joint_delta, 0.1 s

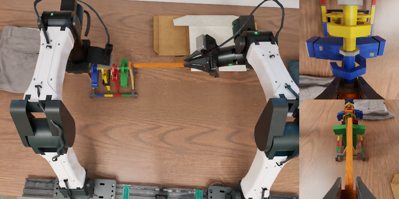R joints 6 121 98 -62 -67 -84, 398 -56 196, -5 92 -39, 100 5 -1, 16. L joints 2 115 105 -81 0 89, 377 270 162, -1 1 -100, -100 -7 1, 18. Camera 48 39 921, 29 2 -96, 6 -100 0

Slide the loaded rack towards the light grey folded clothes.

R507490491517496524484 L500500500500500500482
